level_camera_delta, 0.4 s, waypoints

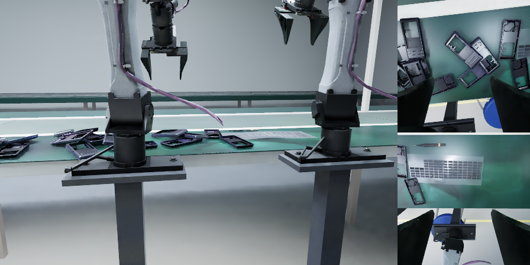R 315 -123 874, -8 88 46, 99 0 17, 87. L -103 -16 839, -1 84 54, 100 -2 6, 87. Camera 192, 0 20 98, 100 0 0

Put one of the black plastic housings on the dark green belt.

L588587534507499501500
